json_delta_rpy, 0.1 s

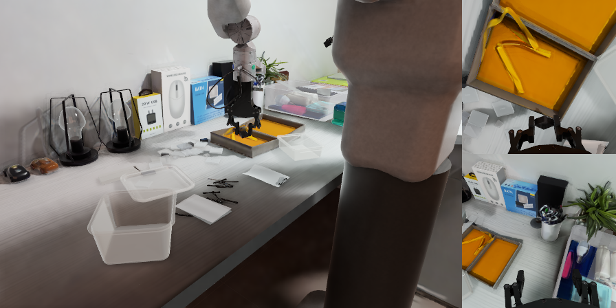R 366 -434 280, 77 30 -56, 39 -92 4, 70. L 392 -46 72, 2 -3 -100, -91 -42 0, 28. Camera -161 605 361, 62 -68 -39, -73 -68 0

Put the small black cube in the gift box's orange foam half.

{"left": {"position": {"x": 0.9, "y": -4.6, "z": -0.7}, "rotation": {"roll": 0.1, "pitch": 0.1, "yaw": 0.1}, "grip": 0.30}}
